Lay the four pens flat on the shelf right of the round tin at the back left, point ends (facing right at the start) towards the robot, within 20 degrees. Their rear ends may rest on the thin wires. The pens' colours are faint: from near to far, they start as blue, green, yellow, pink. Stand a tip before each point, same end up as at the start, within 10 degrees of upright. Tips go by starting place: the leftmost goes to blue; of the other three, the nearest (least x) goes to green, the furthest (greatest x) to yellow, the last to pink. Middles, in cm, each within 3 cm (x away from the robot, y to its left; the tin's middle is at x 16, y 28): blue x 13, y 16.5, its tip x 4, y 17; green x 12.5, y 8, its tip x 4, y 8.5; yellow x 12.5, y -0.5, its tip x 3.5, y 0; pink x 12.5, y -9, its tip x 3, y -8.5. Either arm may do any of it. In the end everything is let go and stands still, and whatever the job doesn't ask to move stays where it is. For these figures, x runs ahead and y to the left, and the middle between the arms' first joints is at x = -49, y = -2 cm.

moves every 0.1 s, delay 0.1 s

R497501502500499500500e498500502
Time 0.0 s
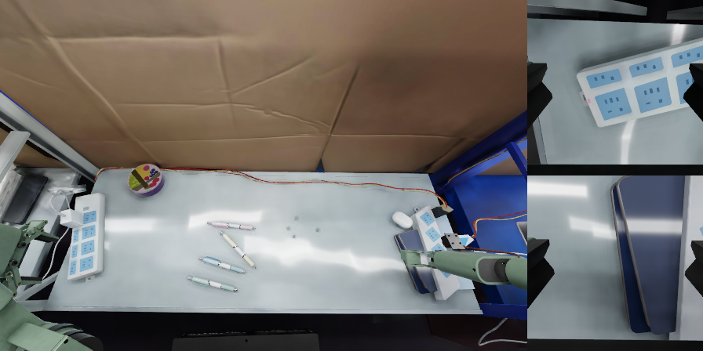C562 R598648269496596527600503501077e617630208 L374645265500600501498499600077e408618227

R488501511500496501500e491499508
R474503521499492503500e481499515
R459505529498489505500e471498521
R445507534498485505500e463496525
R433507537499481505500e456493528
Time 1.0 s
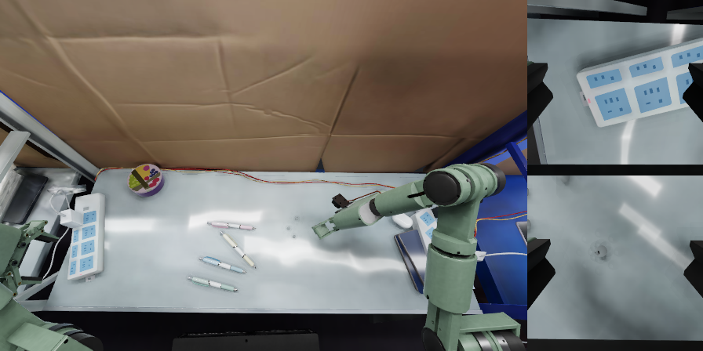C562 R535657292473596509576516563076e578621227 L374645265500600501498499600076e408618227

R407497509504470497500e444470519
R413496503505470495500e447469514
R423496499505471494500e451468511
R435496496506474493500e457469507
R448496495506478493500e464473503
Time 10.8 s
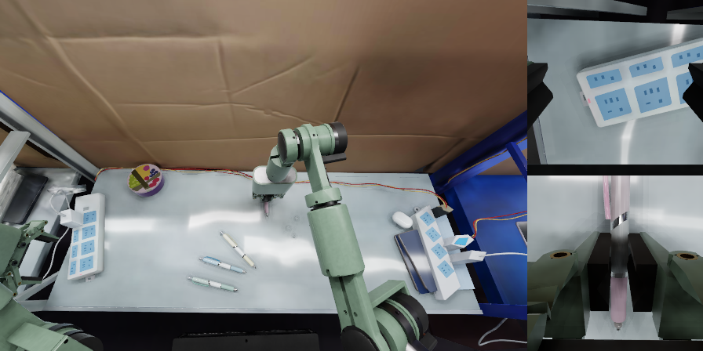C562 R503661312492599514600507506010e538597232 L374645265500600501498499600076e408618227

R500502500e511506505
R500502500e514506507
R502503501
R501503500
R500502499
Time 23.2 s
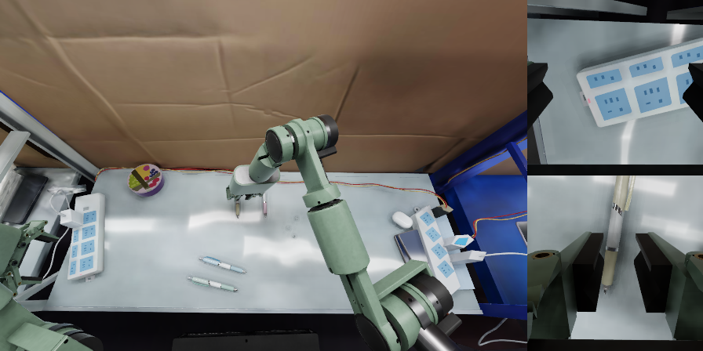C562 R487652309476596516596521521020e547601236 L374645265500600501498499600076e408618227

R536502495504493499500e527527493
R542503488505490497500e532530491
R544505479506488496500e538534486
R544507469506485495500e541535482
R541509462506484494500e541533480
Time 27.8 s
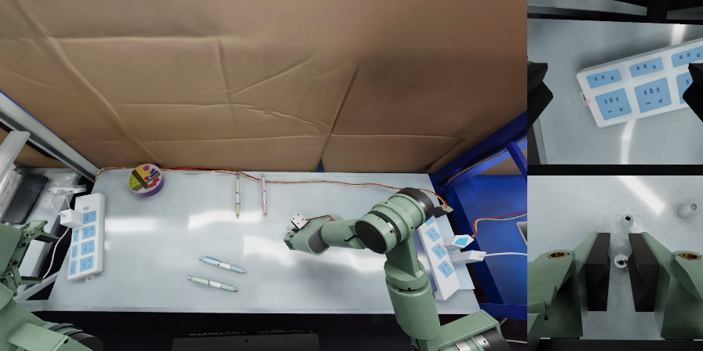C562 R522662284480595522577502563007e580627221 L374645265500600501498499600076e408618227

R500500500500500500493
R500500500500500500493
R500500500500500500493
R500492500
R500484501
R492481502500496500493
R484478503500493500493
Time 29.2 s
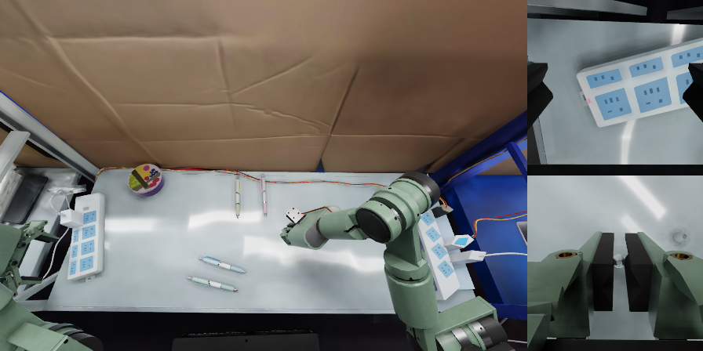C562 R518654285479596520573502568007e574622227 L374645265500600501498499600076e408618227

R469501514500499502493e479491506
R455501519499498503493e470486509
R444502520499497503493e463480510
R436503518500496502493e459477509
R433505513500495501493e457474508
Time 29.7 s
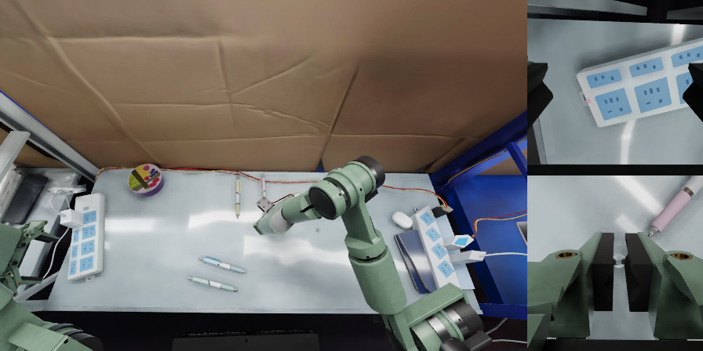C562 R494656293474595518571506570007e560615229 L374645265500600501498499600076e408618227

R434505507500494500493e457472505
R439506502501493499493e459472502
R445507497502493498493e464474500
R455507495502494497493e470477499
R467505494501496498493e477482498
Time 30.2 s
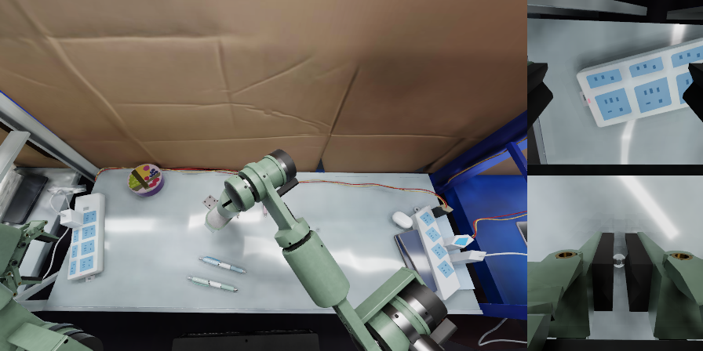C562 R465661293475595517562503578007e542604231 L374645265500600501498499600076e408618227

R481503496501497499493e487489498
R493501498e495496499
hold
hold
hold
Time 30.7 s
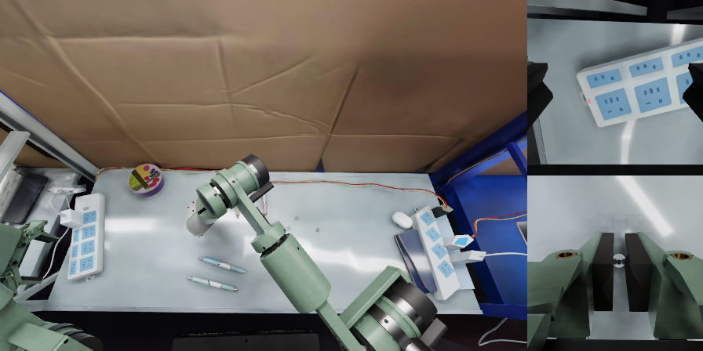C562 R460662291475595517560502580007e537600230 L374645265500600501498499600076e408618227

hold
R500501501
R500502500
R500502500
R500502500
R500502500
R500503500e504499505
Re504498506
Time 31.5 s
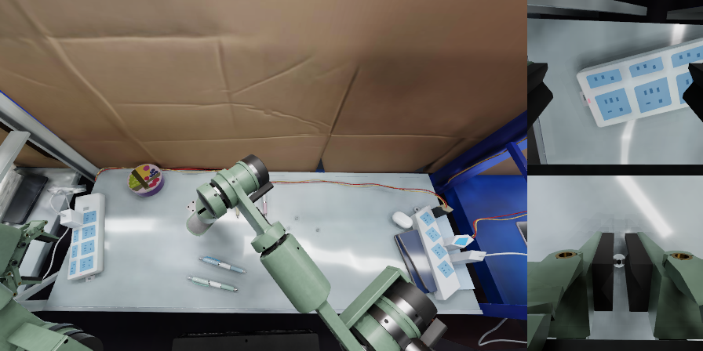C562 R459662292475595517560501580007e537600230 L374645265500600501498499600076e408618227

hold
hold
hold
R500500500500501500515
R500500500500500500515
R500500500500500500514
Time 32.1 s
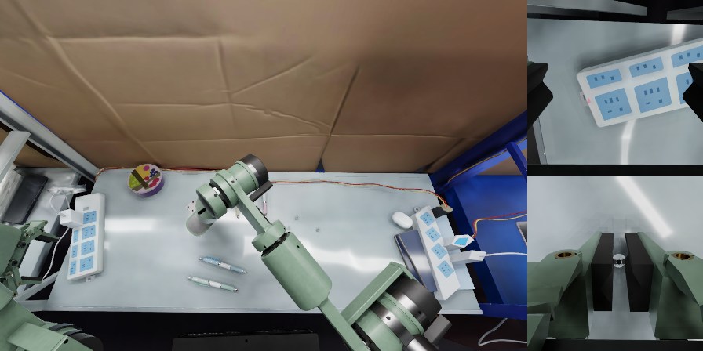C562 R460662292475595517560501580017e538600231 L374645265500600501498499600076e408618227

R500500500500500500505
hold
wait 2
R500492500
R500484500
R504480501
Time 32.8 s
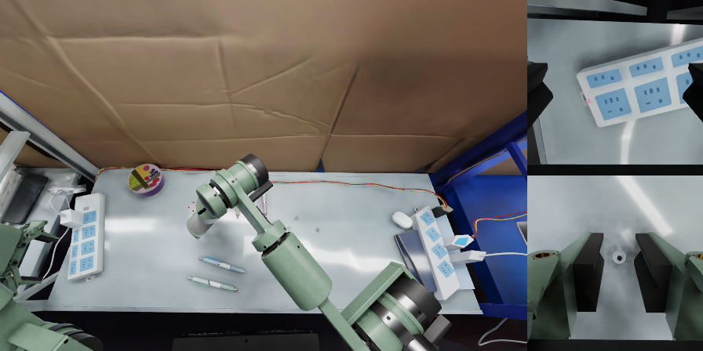C562 R460660291476596517560501580020e539599231 L374645265500600501498499600076e408618227

R508478501500501500500
R505488500
R501497500
hold
hold
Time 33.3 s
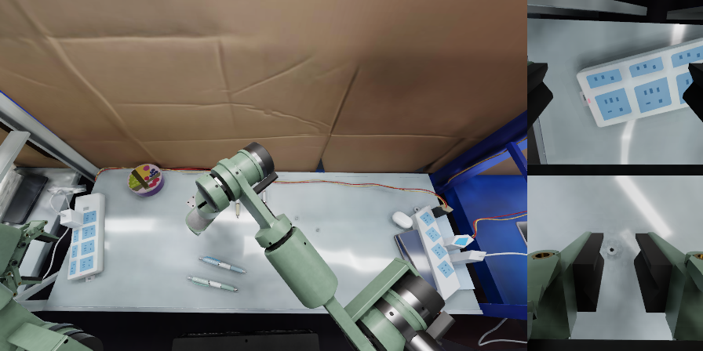C562 R462654292476595517561501580020e542600233 L374645265500600501498499600076e408618227

R514501502499500499500e506503502
R549504508497501497500e522514505
R592507512494502495500e542525507
R624511507493502492500e557532505
R634511498493503491500e562533500
R618509490494503492500e555528496
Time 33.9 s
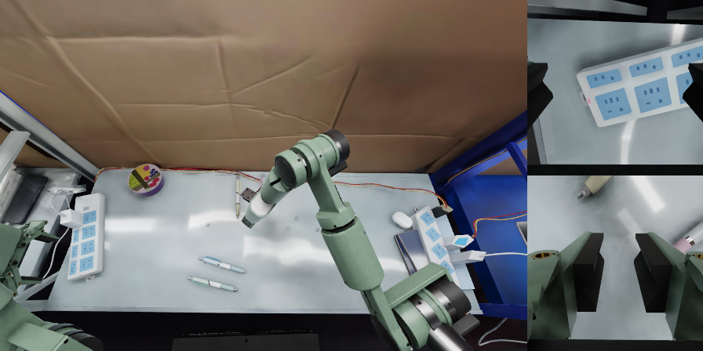C562 R509656296486599509562501579020e557609235 L374645265500600501498499600076e408618227

R577505490496502495500e537517495
R531502495e515507498
R506501499
hold
hold
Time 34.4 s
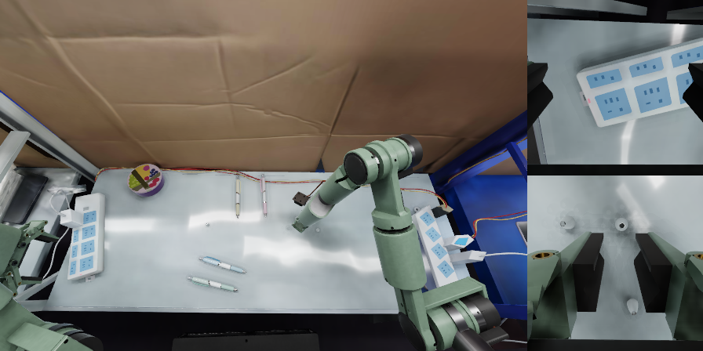C562 R529659293491599505563502577020e570615234 L374645265500600501498499600076e408618227

hold
R500501501
R499502501
R499501501
R499501502
R499502502
R499502502
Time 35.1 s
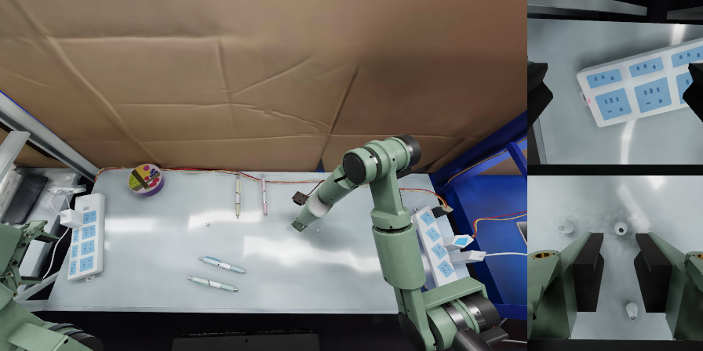C562 R529659294491599505563502577020e570615234 L374645265500600501498499600076e408618227

hold
R500501500
R500502500
R500503500
R500503500
R500503500
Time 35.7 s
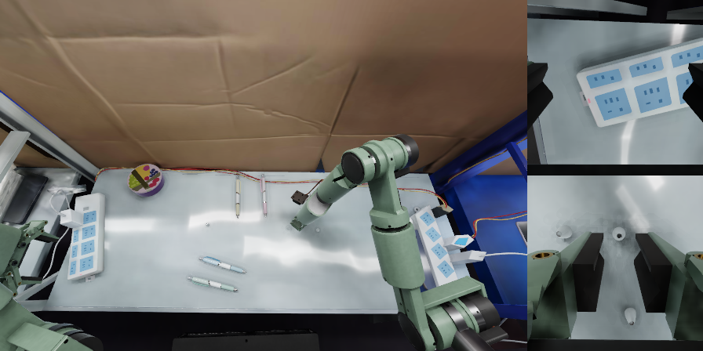C562 R528660295491599506563501577020e570615234 L374645265500600501498499600076e408618227

hold
hold
R500502500
R500503500
R500503500
R500503500
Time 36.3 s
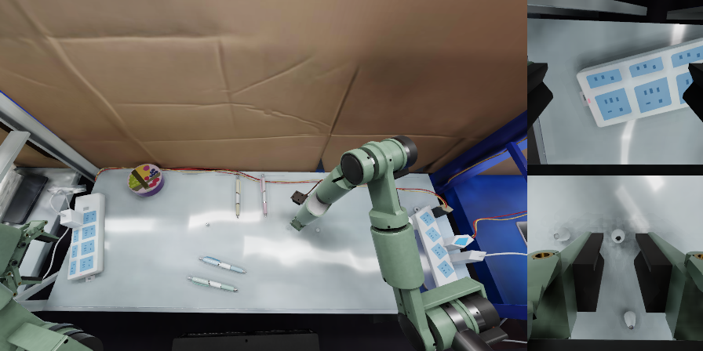C562 R528661295491599506563501577020e570615234 L374645265500600501498499600076e408618227

hold
R500502500
R500502500
R500502500
R500503500
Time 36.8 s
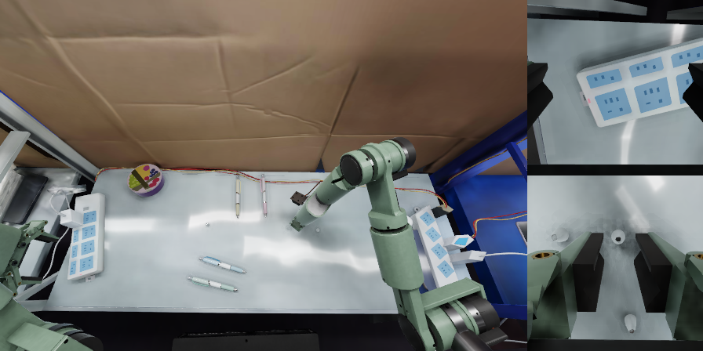C562 R528661295491599506563501577020e570616234 L374645265500600501498499600076e408618227

R500503500
hold
hold
hold
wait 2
R500500500500500500479
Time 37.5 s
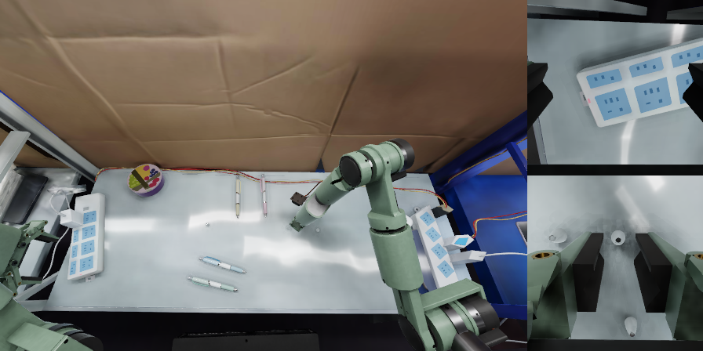C562 R528662295491599506563501577020e570616233 L374645265500600501498499600076e408618227

R500500500500500500479
R500500500500500500488
R500500500500500500495
R500500500500500500495
R500500500500500500495
R500492500
R500484500
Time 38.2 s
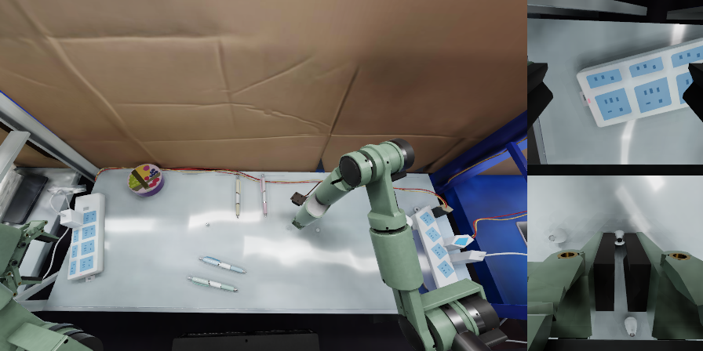C562 R529662294491599505563502577006e569615234 L374645265500600501498499600076e408618227

R492480499
R484479499500501500495
R488487499
R496496500
hold
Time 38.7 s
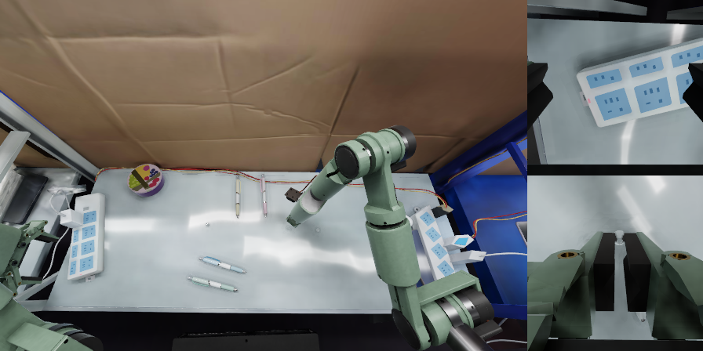C562 R524654294491599506563501577006e564611236 L374645265500600501498499600076e408618227

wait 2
R488502502500501500495e491497499
R458507503500503501495e469490497
R425512499499503502495e447482491
R408514491500501501495e437476487
R414513483501499499495e443476484
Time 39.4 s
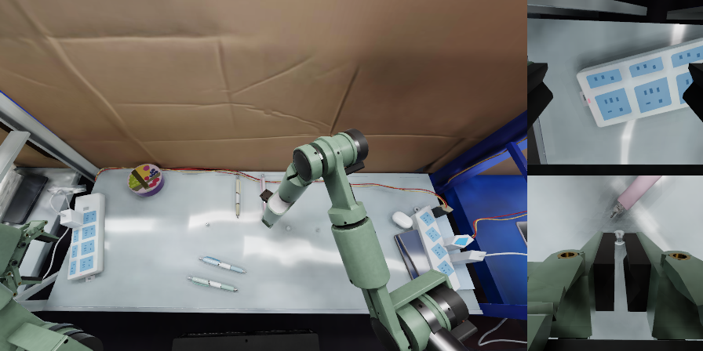C562 R498660293490599505567503574006e551607233 L374645265500600501498499600076e408618227

R442508484e462482487
R476502492e484492494
R496500499
hold
hold
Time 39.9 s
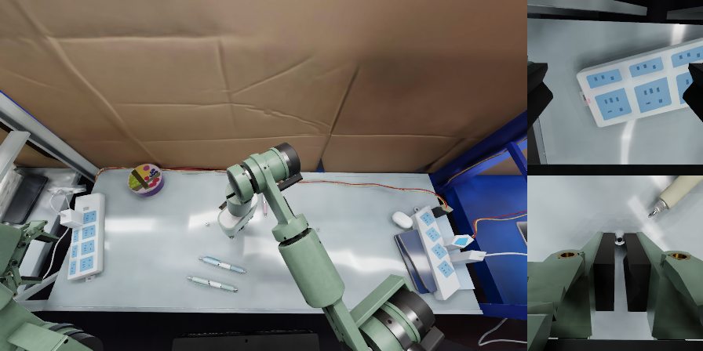C562 R484662288491599506566502575006e539602229 L374645265500600501498499600076e408618227

hold
R500501500
R500502500
R500502500
R500502500
R499502500e508500507
R500503500e510500508
R501502500
hold
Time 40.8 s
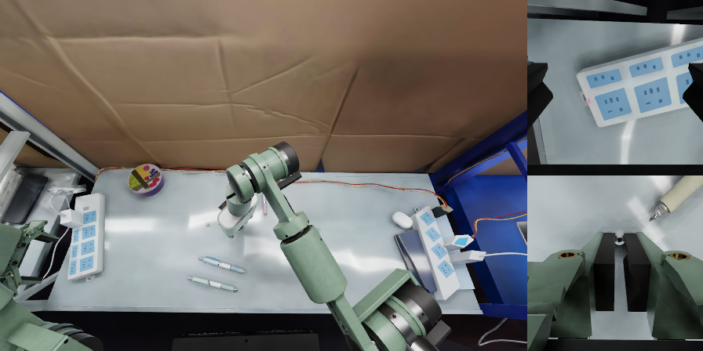C562 R483662289491599506566502575006e541602231 L374645265500600501498499600076e408618227

hold
hold
R500500500500500499516
R500500500500500499516
R500500500500500500515
R500500500500500500505
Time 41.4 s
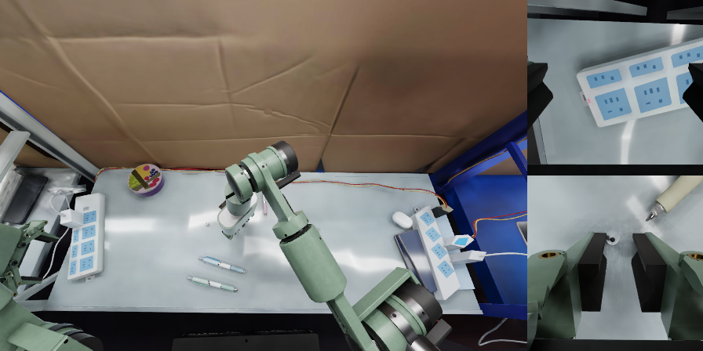C562 R484662289491599506566501575020e541601231 L374645265500600501498499600076e408618227

hold
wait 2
R500492500
R500484500
R504480500500504500500
R508479500500508500500
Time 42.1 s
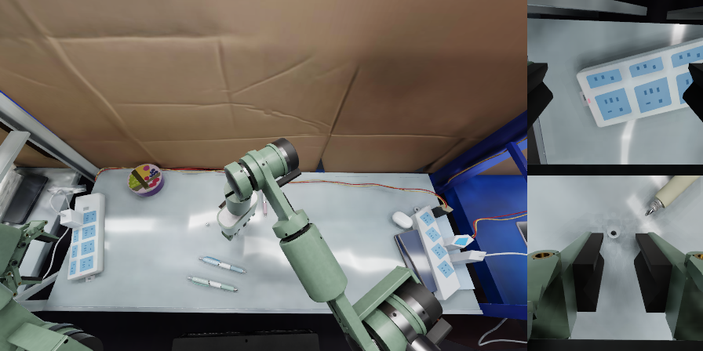C562 R484658288492600506568501573020e541601232 L374645265500600501498499600076e408618227

R506488500500505500500e506499506
R502496500e506500505
hold
hold
hold
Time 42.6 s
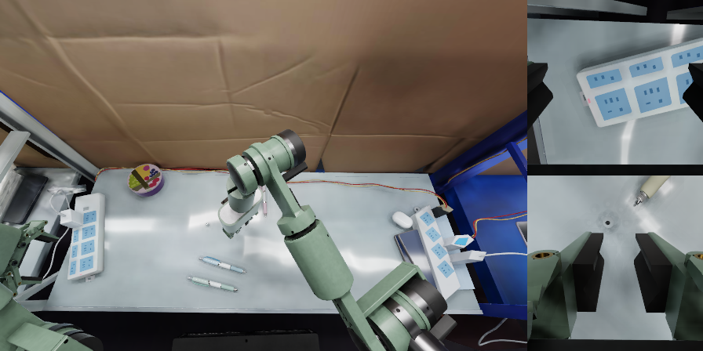C562 R486655288492599506571501570020e545602233 L374645265500600501498499600076e408618227

R512501502499501500500e507505501
R543504504497505500500e525516503
R580507504496509499500e545528504
R606511497495512497500e560535500
R612511488495512496500e564534496
R598508483496509495500e558528493
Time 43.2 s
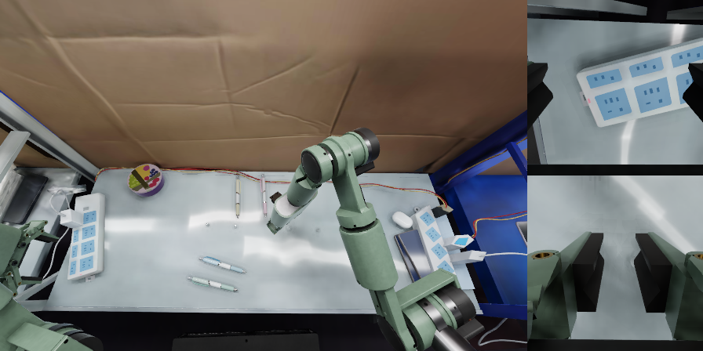C562 R526657289496600501581503558020e561611234 L374645265500600501498499600076e408618227

R564505486498506496500e538517494
R526502494e515507497
R505500498
R500500500
hold
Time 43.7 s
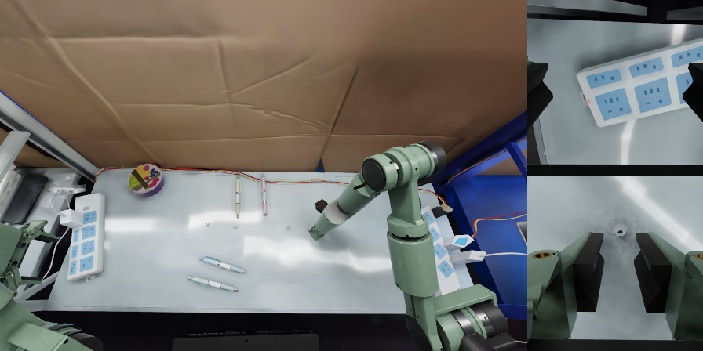C562 R543659285499600499584501554020e574618232 L374645265500600501498499600076e408618227

hold
R500500500
R500502500
R500503500
R500502500
R500502500
R501503500
R500503500
R500502500
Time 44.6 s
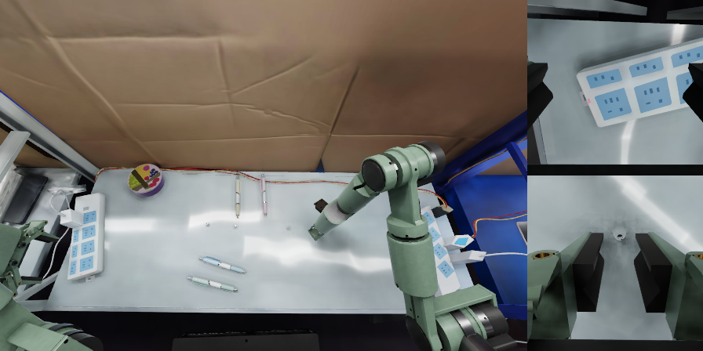C562 R542659286499600500584501554020e575618232 L374645265500600501498499600076e408618227

hold
R500502500
R500503501
R500503500
R500502500
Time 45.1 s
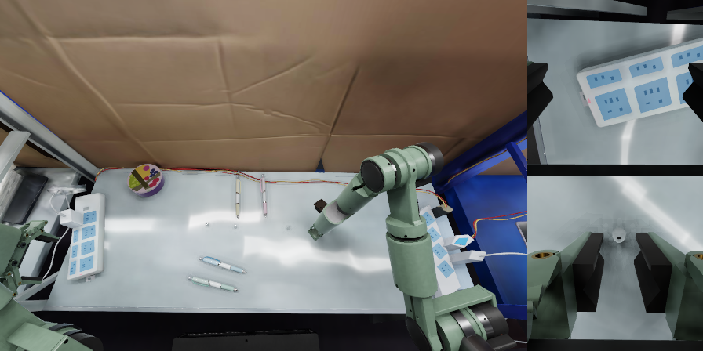C562 R542660286499600500584501554020e575618232 L374645265500600501498499600076e408618227

R500502500
R500502500
R500503500
R500503500
R500503500
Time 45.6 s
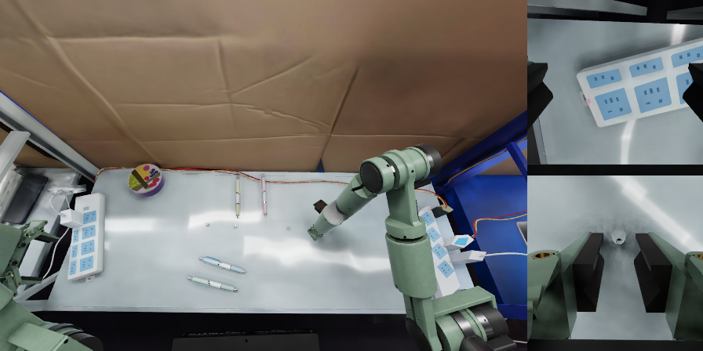C562 R542661286499600500584501554020e575619231 L374645265500600501498499600076e408618227

R500503500
R500502500
R500502500
hold
hold
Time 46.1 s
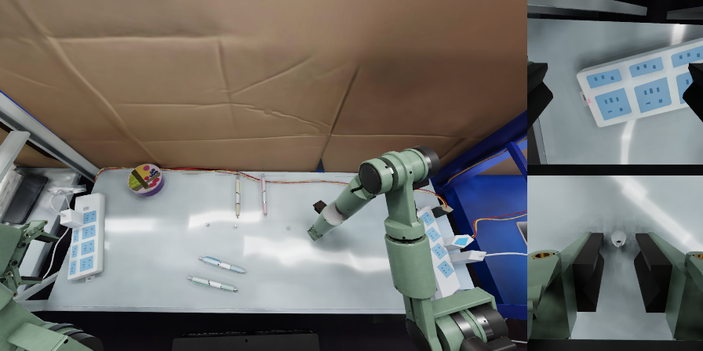C562 R542662286499600500584501554020e575619231 L374645265500600501498499600076e408618227

hold
hold
R500500500500500500479
R500500500500500500479
R500500500500500500488
R500500500500500500494
